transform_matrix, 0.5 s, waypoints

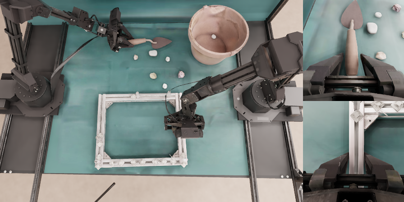R -166 -138 22, -52 -2 -85, -4 100 0, 30. L 274 88 21, -3 -85 -52, -98 -6 17, 36. Camera -302 -6 895, 31 -1 -95, 2 -100 1
right matrix: -0.852 -0.042 -0.522 -0.166 -0.037 0.999 -0.021 -0.138 0.523 0.001 -0.852 0.022; gripper: 0.030
left matrix: 0.175 -0.984 -0.033 0.274 -0.518 -0.063 -0.853 0.088 0.838 0.166 -0.520 0.021; gripper: 0.036

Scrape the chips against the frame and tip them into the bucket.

right matrix: -0.851 -0.043 -0.524 -0.166 -0.037 0.999 -0.022 -0.138 0.524 0.001 -0.852 0.022; gripper: 0.000
left matrix: 0.258 -0.966 -0.028 0.280 -0.491 -0.106 -0.865 0.087 0.832 0.236 -0.502 0.018; gripper: 0.000
